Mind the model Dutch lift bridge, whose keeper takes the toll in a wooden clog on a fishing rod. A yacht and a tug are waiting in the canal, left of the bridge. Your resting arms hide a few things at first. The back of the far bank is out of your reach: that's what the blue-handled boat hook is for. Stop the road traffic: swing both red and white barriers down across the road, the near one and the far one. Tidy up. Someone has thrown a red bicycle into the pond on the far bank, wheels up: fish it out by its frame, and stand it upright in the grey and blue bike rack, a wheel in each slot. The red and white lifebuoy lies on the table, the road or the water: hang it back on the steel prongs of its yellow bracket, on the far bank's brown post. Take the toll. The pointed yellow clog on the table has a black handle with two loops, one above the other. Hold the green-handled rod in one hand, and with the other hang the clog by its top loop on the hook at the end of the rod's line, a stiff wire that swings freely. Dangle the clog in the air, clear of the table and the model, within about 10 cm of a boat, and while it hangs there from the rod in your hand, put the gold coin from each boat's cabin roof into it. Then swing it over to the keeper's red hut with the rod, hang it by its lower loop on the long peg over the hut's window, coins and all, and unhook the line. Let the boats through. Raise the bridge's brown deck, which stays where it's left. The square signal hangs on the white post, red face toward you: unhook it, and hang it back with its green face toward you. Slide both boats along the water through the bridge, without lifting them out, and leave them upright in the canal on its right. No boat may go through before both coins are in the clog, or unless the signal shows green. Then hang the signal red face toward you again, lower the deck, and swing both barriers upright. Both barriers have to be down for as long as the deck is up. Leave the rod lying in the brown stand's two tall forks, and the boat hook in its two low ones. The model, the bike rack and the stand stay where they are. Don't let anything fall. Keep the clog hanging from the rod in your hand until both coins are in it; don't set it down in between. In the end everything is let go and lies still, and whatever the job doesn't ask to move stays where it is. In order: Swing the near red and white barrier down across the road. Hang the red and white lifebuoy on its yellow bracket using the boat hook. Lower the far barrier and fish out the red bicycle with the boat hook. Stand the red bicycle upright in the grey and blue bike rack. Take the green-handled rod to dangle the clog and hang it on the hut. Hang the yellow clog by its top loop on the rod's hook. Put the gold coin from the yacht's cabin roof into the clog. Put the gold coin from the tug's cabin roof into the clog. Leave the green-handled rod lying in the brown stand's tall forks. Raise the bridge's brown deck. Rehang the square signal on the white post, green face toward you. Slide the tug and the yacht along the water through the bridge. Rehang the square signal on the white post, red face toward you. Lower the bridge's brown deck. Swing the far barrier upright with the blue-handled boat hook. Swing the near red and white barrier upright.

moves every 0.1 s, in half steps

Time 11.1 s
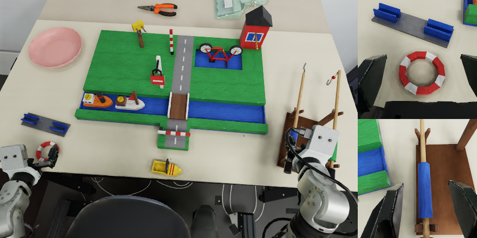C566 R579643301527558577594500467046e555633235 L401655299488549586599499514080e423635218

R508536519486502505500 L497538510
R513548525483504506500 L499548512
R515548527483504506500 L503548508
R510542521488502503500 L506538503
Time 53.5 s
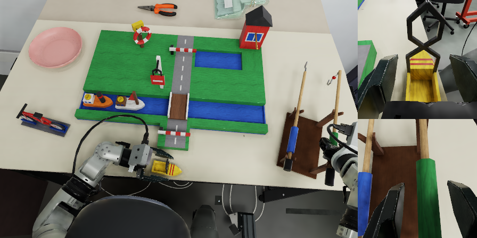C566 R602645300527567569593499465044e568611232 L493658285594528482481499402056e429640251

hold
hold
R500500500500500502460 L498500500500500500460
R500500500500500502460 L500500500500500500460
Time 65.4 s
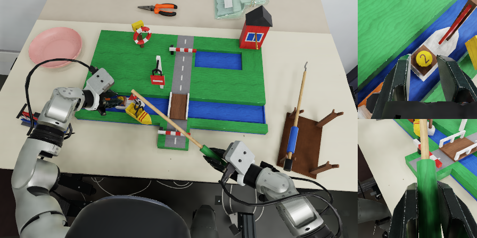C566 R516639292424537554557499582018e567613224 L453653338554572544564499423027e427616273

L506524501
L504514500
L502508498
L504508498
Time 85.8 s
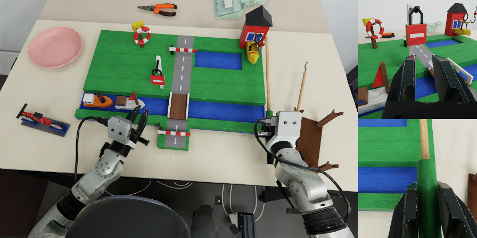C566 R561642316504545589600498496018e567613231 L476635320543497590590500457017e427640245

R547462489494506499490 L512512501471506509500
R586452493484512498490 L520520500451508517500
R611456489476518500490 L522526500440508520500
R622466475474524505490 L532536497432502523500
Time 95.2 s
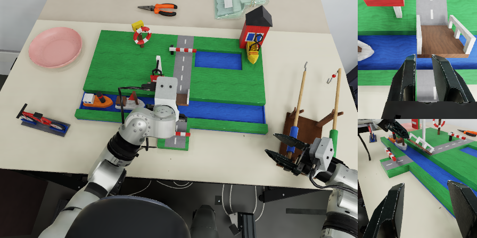C566 R555633297419513558558500581044e566618231 L493644326507572569600499491017e458629275

L524526475534500499500
L529520507532500499500
L526506536528500499500
L519502546524498502500
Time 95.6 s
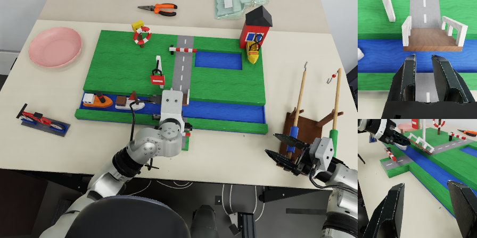C566 R555633297419513558558500581044e566618231 L496647326507560579600500491017e457634271

L509488551526498501500
L504478554528498499500
L503478550528500499500
L501480548524498500500
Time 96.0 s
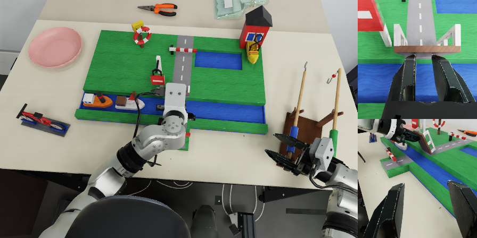C566 R555633297419513558558500581044e566618231 L499644336508547588600500491017e458632273

L501486544520498502500
L498488540516498502500
L497494526510498501500
L497496512
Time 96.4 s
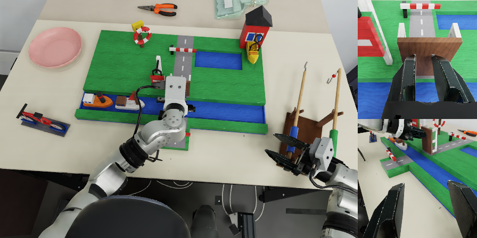C566 R555633297419513558558500581044e566618231 L499642342508540591600500491017e458630274

L486490481508504501500
L473480456514508501500
L446468445524514500500
L432462447530516497500
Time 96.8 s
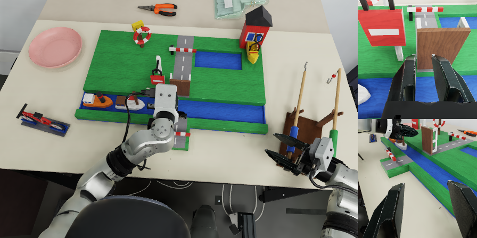C566 R555633297419513558558500581044e566618231 L491641336511533594599501488017e449634270

L432462463530516495500e412526451
L447464475527514493500e433516455
L465470494519506494500
L478478500512500499500
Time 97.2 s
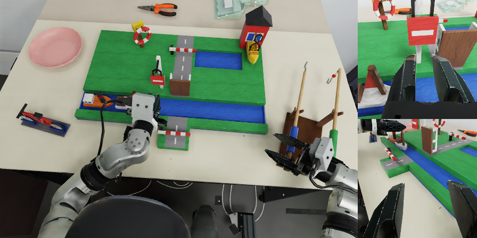C566 R555633297419513558558500581044e566618231 L482637332518521596598501481017e437637264

L494490501
L494498501
L492498501
L492498501
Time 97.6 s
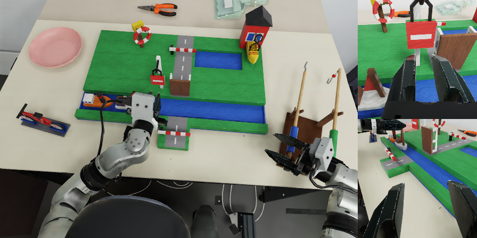C566 R555633297419513558558500581044e566618231 L483636332519520596598500480017e437637264

L494500501
L496502500
hold
hold
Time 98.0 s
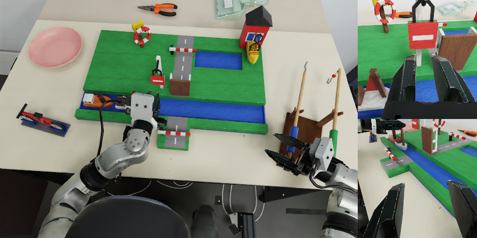C566 R555633297419513558558500581044e566618231 L482636332519519596598501481017e438637264

hold
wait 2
L504504522500498500531
L509506545500498500531
L510508553500498500519
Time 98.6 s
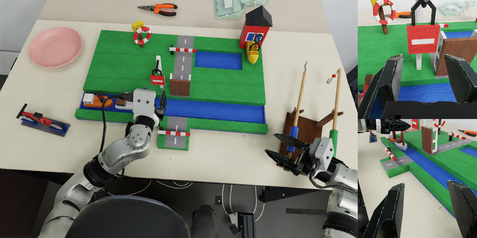C566 R555633297419513558558500581044e566618231 L483636336518519596598501482046e440636265

L507510548
L506508540
L506506536
L504502522
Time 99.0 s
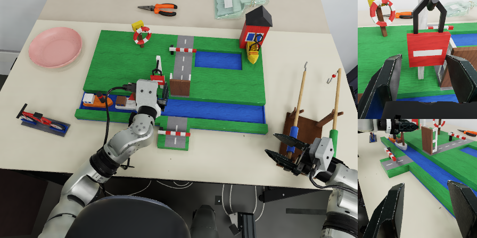C566 R555633297419513558558500581044e566618231 L483638343517520597598501483047e443635268

L505500510
L504496502
L506494501
L506494501
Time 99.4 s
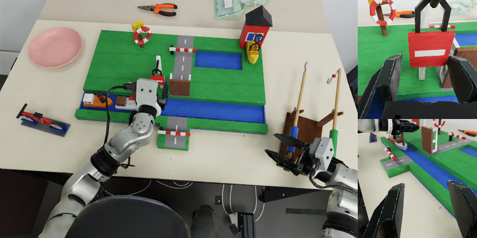C566 R555633297419513558558500581044e566618231 L483638343517520597599501483047e443635269

L506494501
L504496500
hold
hold
hold
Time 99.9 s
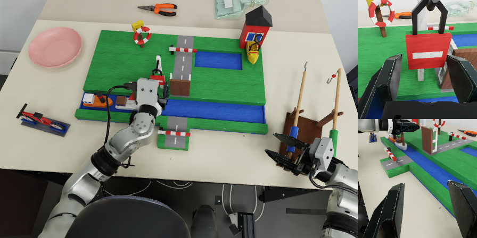C566 R555633297419513558558500581044e566618231 L484638344517520597598501482047e443634269

R500500500500500500505 L500498500500500500460
R500500500500500500505 L500498500500500500460
L500498500500500500463
L500500500500500500464
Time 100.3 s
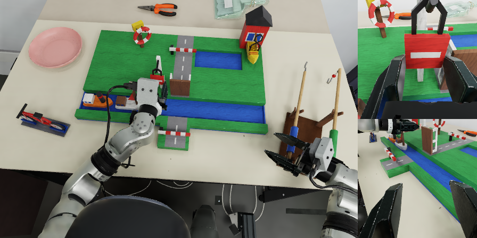C566 R555633297419513558558500581048e566618231 L484638344517519597598501482038e443634269

L500500500500500500464
hold
R490500501500496500500 L500488500
R480500502500494500500 L500476498
R470500503500490500500 L497478474
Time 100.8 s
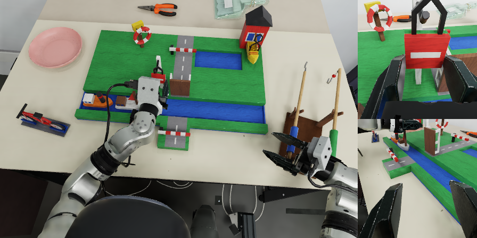C566 R553633297418513555556499583048e566618231 L485635343518519597598502481038e442634269

R466502503500490502500 L491488453
R454502505500486502500 L499496432498518498490
R444502506500482502500 L506500423498538500490
R434500505498478502500 L513502430500556500490
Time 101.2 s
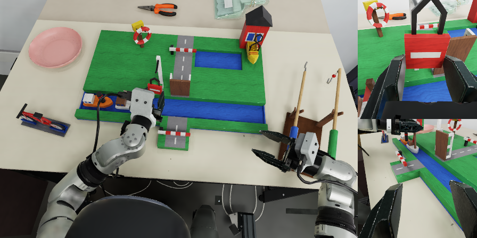C566 R545632298413512548548498588048e565619233 L483635332529520593595503469038e435635264

R432502505498478504500 L524502437500566496490
R430502505498478504500 L525502445499570494490
R428502505498478502500e494502525 L523502447497570494490
R428502505498476502500e495500527 L521502448498570496490
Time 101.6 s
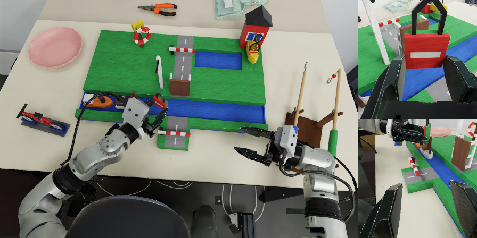C566 R534632299408511537537499593048e564620236 L487636323562520576577502437038e424631260

R426502504498476502500 L517504450498570496490
R426500506499476506500 L513506452498568496490
R426500504498476504500 L511508453498568498490
R434504505498478502500 L511510453498568500490
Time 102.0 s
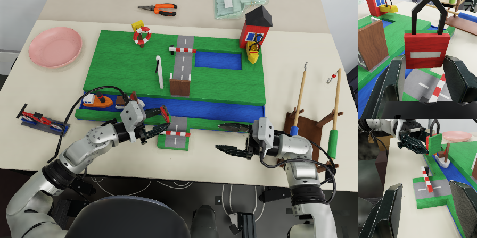C566 R520631300403509521521499598048e562621242 L491636313591519538538500408038e421627260

R440504502498480502500 L509512453498568500490
R446502504498482502500 L507514453498564500490
R452502503498484500500 L507514455498562500490
R460502504498488500500 L504514465498548500490
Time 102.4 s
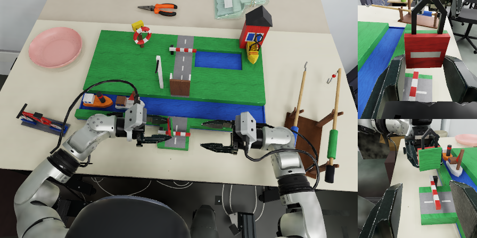C566 R511631301401508511511499599048e559622248 L494637305598519499499500400038e425626265

R468504503498490500500 L502512476498536500490
R472502503500492502500 L498510482498524500490
R474500503500492502500 L499506486498520500490
R482500502e497494512 L497502494498512498490
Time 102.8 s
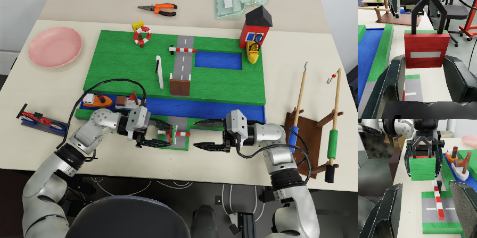C566 R507632301401509506506499600048e557623250 L495639301596520482482500402038e428626268

R490500501e501492508
R496498500 L494500505
R494494503 L496498504
R496494502 L496498504
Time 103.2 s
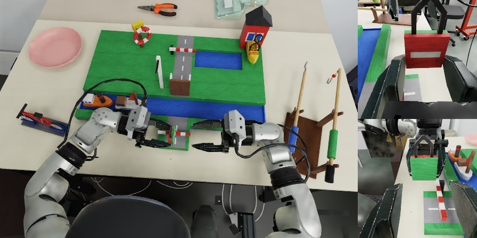C566 R507632301401509505505500600048e558622251 L495639301596520481480499402038e428626268

R496494502 L498498504
R498494502 L498498502
R498496502
hold
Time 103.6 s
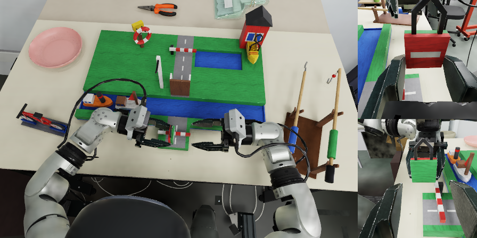C566 R506632301400508505505499600048e557622251 L495639302596519481481499402038e428626268

hold
hold
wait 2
R480502500
R462502502500504500500
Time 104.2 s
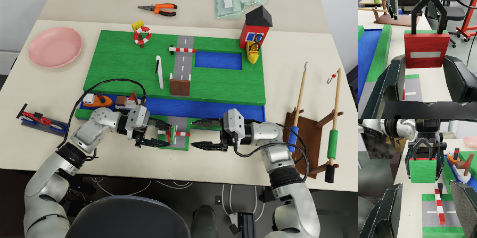C566 R505631301400507506506499600048e557622251 L495639302596519481481499402038e428626268

R448504499
R448508499
R456512499
R464510500
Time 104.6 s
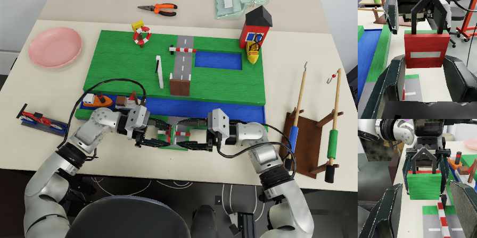C566 R497632302400506507507500600048e555624252 L495639302596519481481499402038e428626268

R472508499
R472508499
R482506498
R490506497
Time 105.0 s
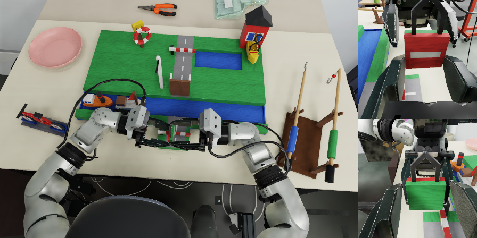C566 R493632302400507507507500600048e554625253 L495639301596519481481499402038e428626268

R498504498
R498504498
R498504498
R498504498
hold
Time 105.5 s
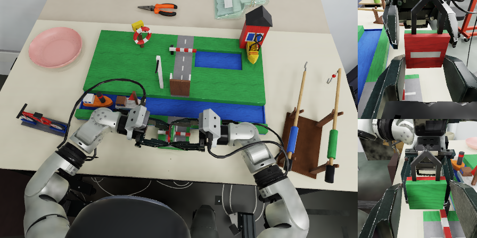C566 R493633302401508507507500600048e554625253 L494639302596519481481499402038e428626268

hold
hold
hold
R500500500500502500460
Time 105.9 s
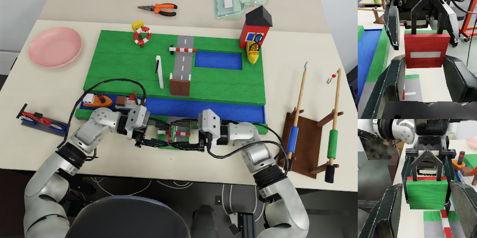C566 R492633302401508507507499600048e554625253 L494639302596519481481499402038e428626268

R500500500500502500460
R500500498500500500463
R502500500500500500463
R502500500500500500463
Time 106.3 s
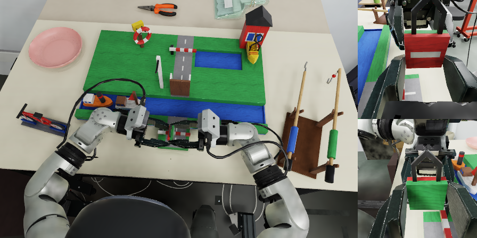C566 R492633302401508507507499600037e554625253 L494639301596519481481499402038e428626268

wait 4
L502500500500500502514
L502500500500500502511
L500500500500500500509
hold
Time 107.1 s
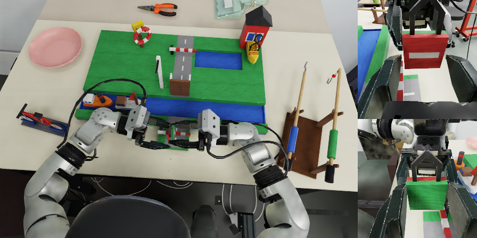C566 R492633302401508507507499600037e554625253 L495639301596519481480499402048e428626268

hold
hold
L471494507500496500500
L441490512500492500500
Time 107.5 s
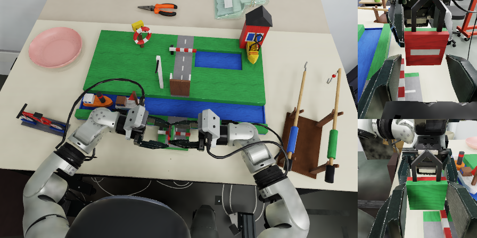C566 R492633302401508507507499600037e554625253 L494639302596519481481499402048e428626268

L429484517502468500500
L438482518506448497500
R499500508500514500490 L457480512508436495500
R499498514498526500490 L471474513511434493500
